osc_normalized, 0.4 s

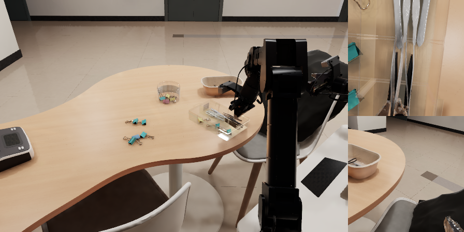R 248 -315 132, 99 -9 -13, -8 -99 6, 88. L 341 -1 48, 28 7 -96, 4 -100 -6, 5. Camera -119 709 565, 63 -56 -53, -66 -75 0

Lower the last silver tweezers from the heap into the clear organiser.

[0.000, 0.000, 0.000, 0.000, 0.000, 0.000, -1.00, 0.001, 0.002, -0.067, -0.004, 0.001, 0.002, 1.00]
